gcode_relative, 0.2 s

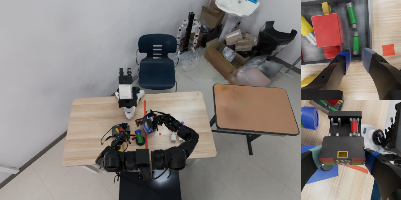R 343 3 174, 25 76 -61, 72 27 64, 54. L 298 165 30, 42 0 -91, -6 -100 -2, 16. Camera -182 -38 1380, 51 0 -86, -4 -100 -2

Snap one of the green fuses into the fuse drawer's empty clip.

T1 G91 G1 X0.0 Y0.0 Z0.0 A0.0 B0.0 C0.0 S12.6
T2 G91 G1 X1.5 Y0.7 Z-5.4 A0.7 B0.2 C0.2 S15.1
